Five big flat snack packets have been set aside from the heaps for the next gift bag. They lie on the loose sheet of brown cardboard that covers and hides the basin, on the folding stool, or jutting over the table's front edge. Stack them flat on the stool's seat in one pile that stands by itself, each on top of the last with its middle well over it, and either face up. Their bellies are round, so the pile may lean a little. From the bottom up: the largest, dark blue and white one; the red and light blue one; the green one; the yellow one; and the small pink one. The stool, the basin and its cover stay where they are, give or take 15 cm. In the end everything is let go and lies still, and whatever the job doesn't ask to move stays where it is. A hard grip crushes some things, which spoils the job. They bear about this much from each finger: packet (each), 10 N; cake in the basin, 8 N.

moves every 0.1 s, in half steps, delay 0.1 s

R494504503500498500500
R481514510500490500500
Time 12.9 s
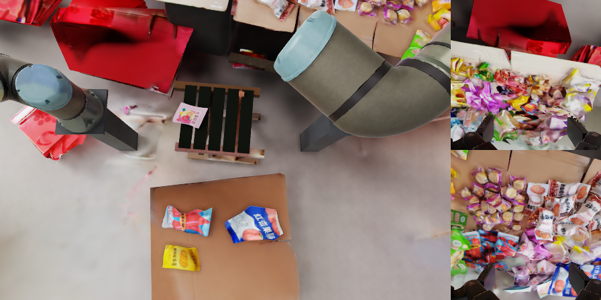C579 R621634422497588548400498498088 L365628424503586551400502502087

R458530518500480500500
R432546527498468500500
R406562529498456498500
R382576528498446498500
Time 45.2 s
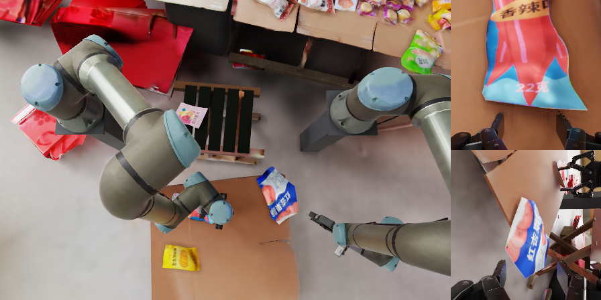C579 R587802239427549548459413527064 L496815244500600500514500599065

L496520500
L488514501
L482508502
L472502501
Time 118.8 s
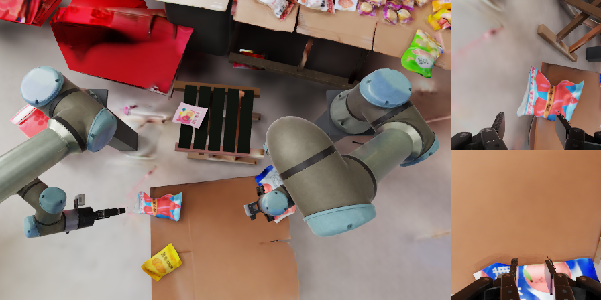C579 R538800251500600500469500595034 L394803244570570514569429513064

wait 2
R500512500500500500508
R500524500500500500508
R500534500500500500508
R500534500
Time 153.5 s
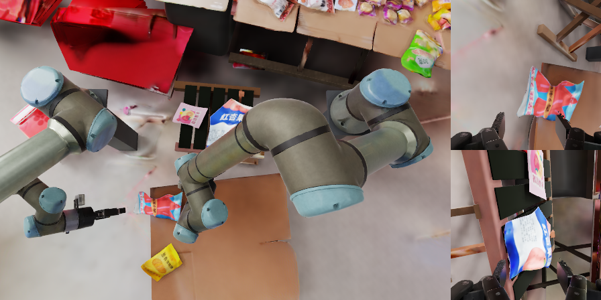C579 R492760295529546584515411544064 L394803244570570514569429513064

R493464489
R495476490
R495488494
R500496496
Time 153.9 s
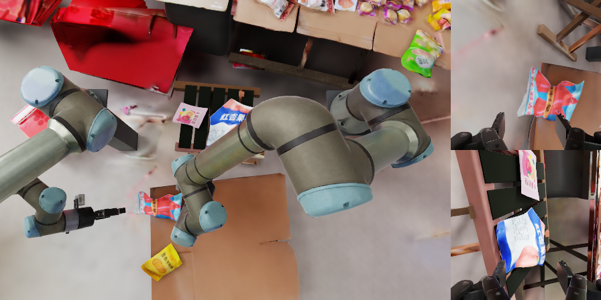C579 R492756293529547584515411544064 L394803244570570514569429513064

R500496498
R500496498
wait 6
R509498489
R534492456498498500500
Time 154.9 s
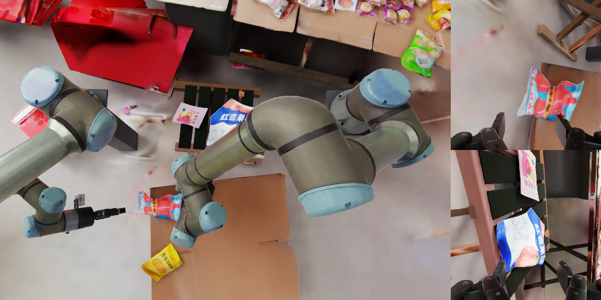C579 R492756293529547583516412544064 L394803244570570514569429513064

R574480410496494500500
R620470370494492501500
R666460345494490501500
R707452339496488500500
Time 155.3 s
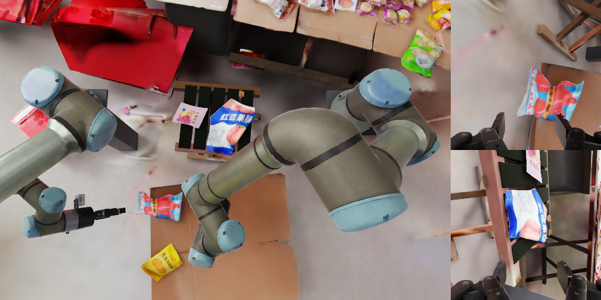C579 R511751272525549583514413547064 L394803244570570514569429513064

R744444349498486498500
R771438373500486498500
R788434405500486498500
R794430441502486500500
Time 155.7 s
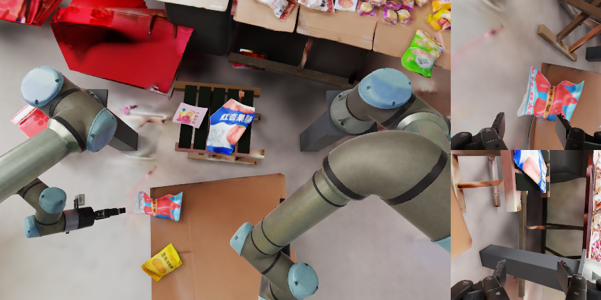C579 R559740247518550585509413549064 L394803244570570514569429513064

R785432478504488500500
R762436508506488501500
R728442532506490501500
R685450544506490501500
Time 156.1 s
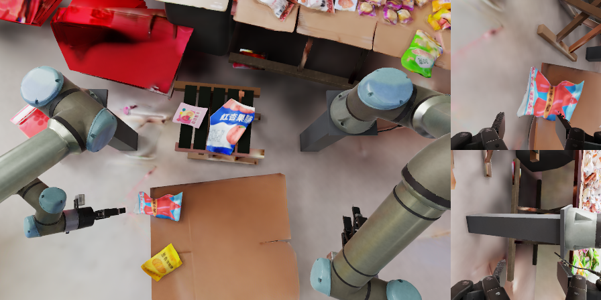C579 R608728247511547587505412547064 L394803244570570514569429513064

R635462543504494502500
R581478530
R533492513
R508498503
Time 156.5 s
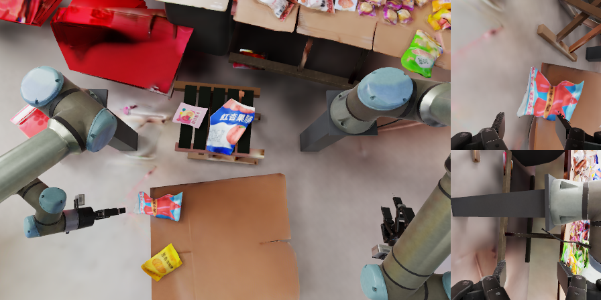C579 R627723252509546589505411545064 L394803244570570514569429513064

hold
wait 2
R511502505
R542504522500496500500
R587510550498492500500
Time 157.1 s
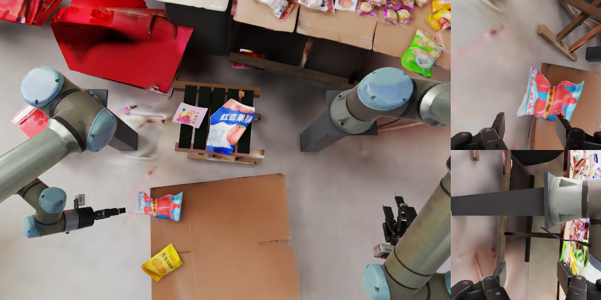C579 R629723254508546589504411545064 L394803244570570514569429513064

R629512584498490500500
R654516617498488500500
R664516651498486500500
R659516683498484500500
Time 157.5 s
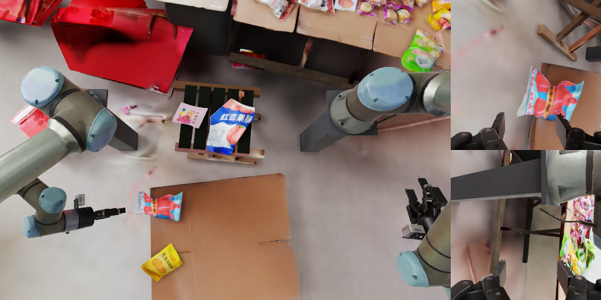C579 R656726273501547588501411547064 L394803244570570514569429513064

R639514709498484500500
R613512726500484500500
R581510731502484500500
R550506724504484500500
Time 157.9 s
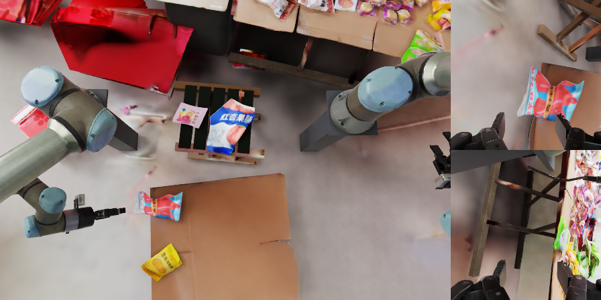C579 R678728314492547588496412547064 L394803244570570514569429513064

R522504703504486500500
R501502671502488500500
R491500630502492500500
R492500579
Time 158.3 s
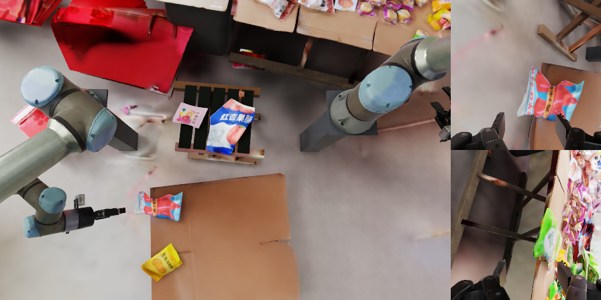C579 R680728347485545588492411544064 L394803244570570514569429513064

R495500535
R499500508
hold
hold
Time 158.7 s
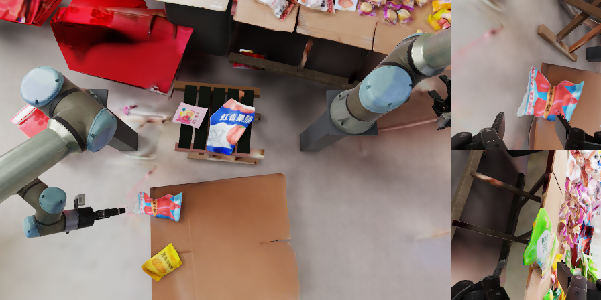C579 R679728351485545588492411544064 L394803244570570514569429513064

hold
L504504500500500496500
L510512501501498490500
L520524504504496480500
L531534509507494471500
L539540510508496463500
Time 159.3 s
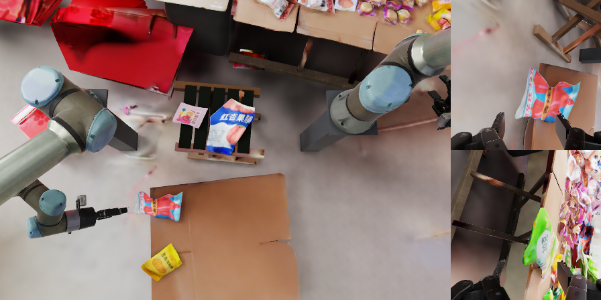C579 R679728351485545588492411544064 L397807245577562517560421513064

L541542510510498459500
L541540508510500455500
L541534506510500457500
L537528504508502461500
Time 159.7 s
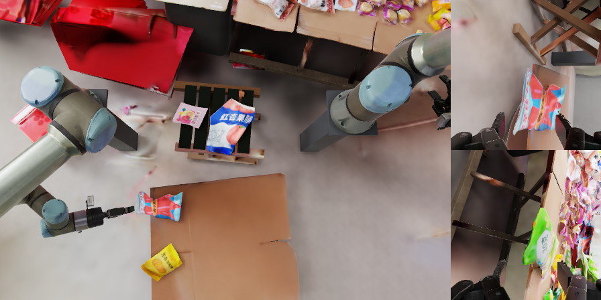C579 R679728351485545588492411544064 L404814246590537521537407508064

L530524503507504467500
L524518504505504473500
L514512503502504484500
L506504501501502492500
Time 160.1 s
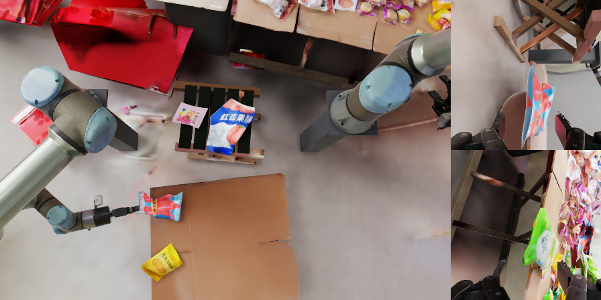C579 R679728351485545588492411544064 L409817247596520520520402504064

hold
hold
hold
hold
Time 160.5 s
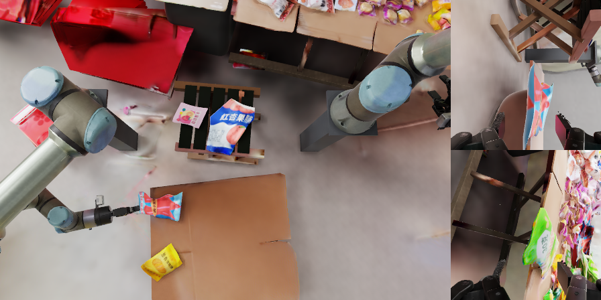C579 R679728351485545588492411544064 L409817247596519520519402504064

L512500503503500490472
L525498506504500481472
L527498505504500480473
L527498505504500480490
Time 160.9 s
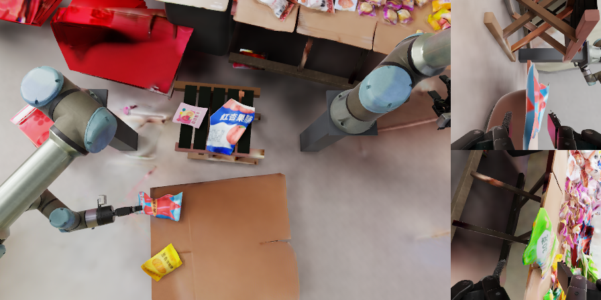C579 R679728351485545588492411544064 L412817248597510520510401502036

L527498505504500478500
L525500506504500480500
L514500503501500490500
L508500501
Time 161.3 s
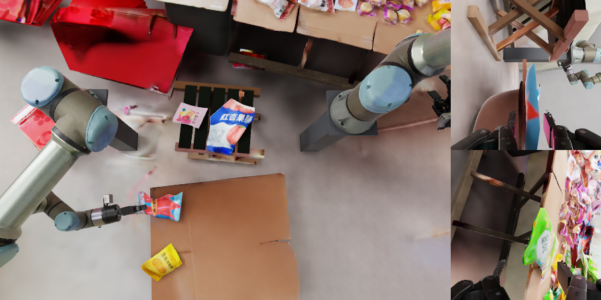C579 R679728351485545588492411544064 L416817248598499519499400500036

L504498502500500500478
L502498500500500500478
L500498500500500500480
hold
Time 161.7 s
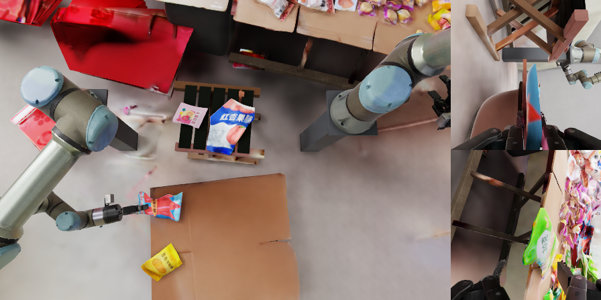C579 R679728351485545588492411544064 L417817248598499519499400500014

hold
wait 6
L500488500501500494500
L502476500503500488500
L502476500503500486500
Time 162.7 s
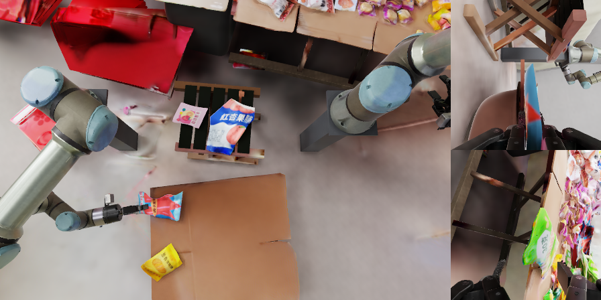C579 R679728351485545588492411544064 L417815248598495519496400499014

L504476502503500488500
L504474502503500488500
L504472502503500488500
L500472500501500492500
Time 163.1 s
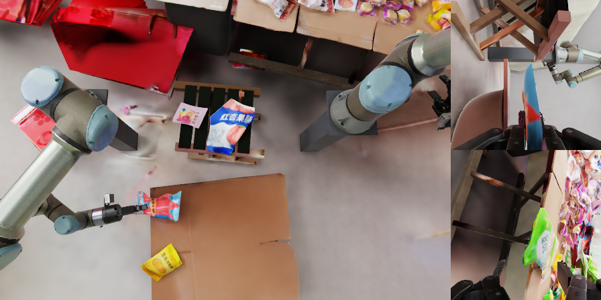C579 R679728351485545588492411544064 L417810248597487519487401498014

L502472502
L500468502
L500474500502500498500
L500486500
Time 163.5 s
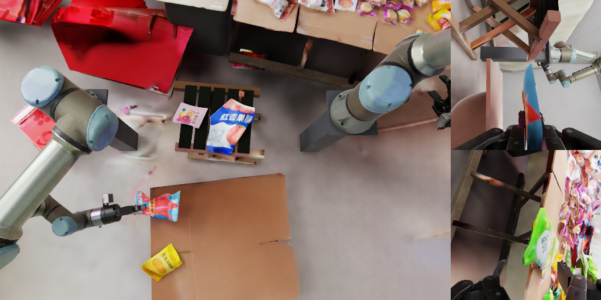C579 R679728351485545588492411544064 L417804248597486519486401497014

hold
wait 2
L506498499500498500500
L520490500500492500500
L542480502498482502500
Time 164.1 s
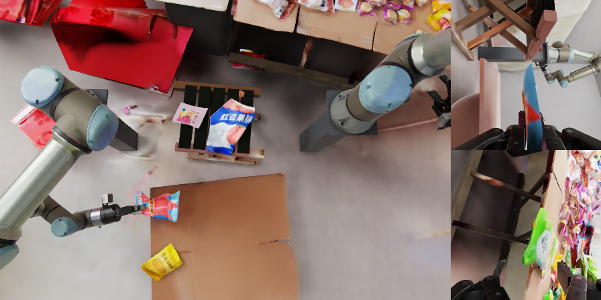C579 R679728351485545588492411544064 L418803249597485521485401496014

L566466501498474502500
L591454507498468504500
L612442517500462504500
L632434531498456504500
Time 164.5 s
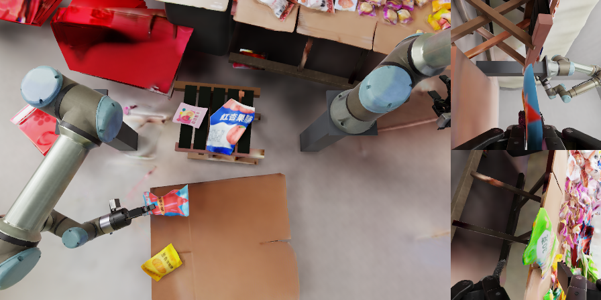C579 R679728351485545588492411544064 L434796250591487539488401495014

L648426550498452502500
L660420569498450502500
L664416590498448504500
L662412613496448504500
